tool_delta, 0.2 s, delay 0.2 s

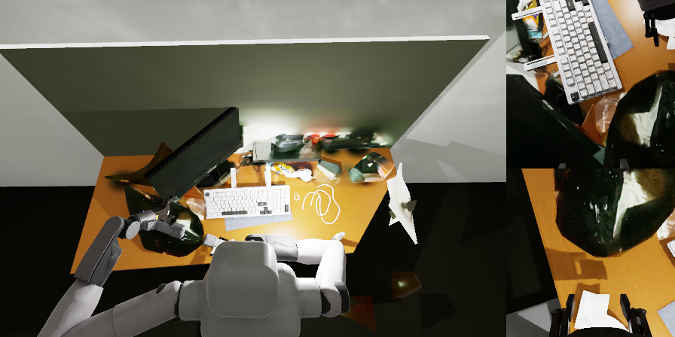R -158 1196 215, -62 76 19, 30 1 95, 58. L -323 1025 345, 30 80 52, -23 59 -77, 70. Camera 1258, 1 89 46, 100 -1 0

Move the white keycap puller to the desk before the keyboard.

R503500485500500499499 L500500500500500500501
